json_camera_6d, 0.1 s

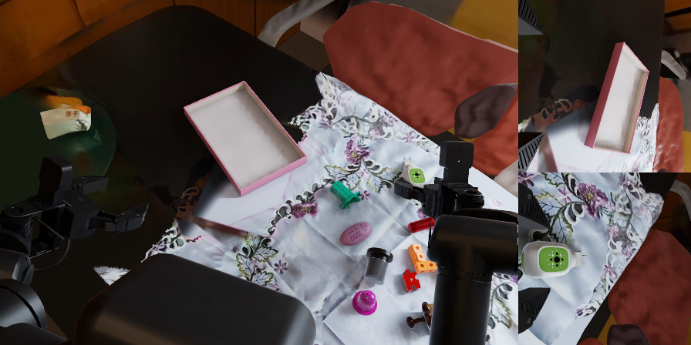R 359 24 978, -1 -21 98, 100 0 1, 72. L -264 43 902, 48 -21 85, 82 46 -34, 108. Camera 876, 0 -55 -83
{"right": {"position": [0.359, 0.024, 0.978], "rotation": [-0.003, -0.978, -0.206, 1.000, -0.004, 0.005], "gripper": 0.072}, "left": {"position": [-0.264, 0.043, 0.902], "rotation": [0.320, -0.864, -0.388, 0.820, 0.458, -0.344], "gripper": 0.108}}

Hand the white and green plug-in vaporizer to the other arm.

{"right": {"position": [0.361, 0.028, 0.986], "rotation": [-0.004, -0.980, -0.201, 1.000, -0.005, 0.003], "gripper": 0.072}, "left": {"position": [-0.264, 0.043, 0.902], "rotation": [0.320, -0.864, -0.388, 0.820, 0.458, -0.344], "gripper": 0.108}}
